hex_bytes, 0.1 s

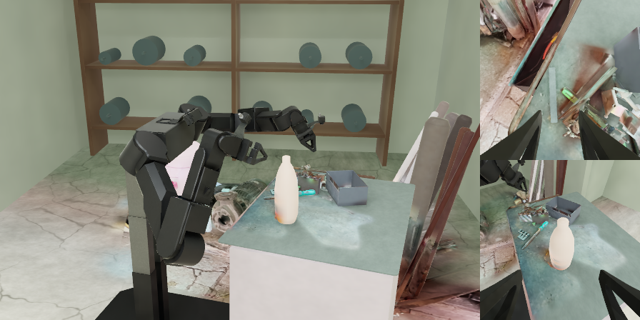R 45 504 1441, 67 45 60, 67 -1 -74, 85. L 305 656 1951, 51 86 4, 9 0 -100, 40. Base. Camera 787, 0 34 94, 100 0 0

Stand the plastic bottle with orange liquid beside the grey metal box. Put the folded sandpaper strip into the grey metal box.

7F081F82F7D77DD81434A7FF7F980D8047F77FF9B1800800800
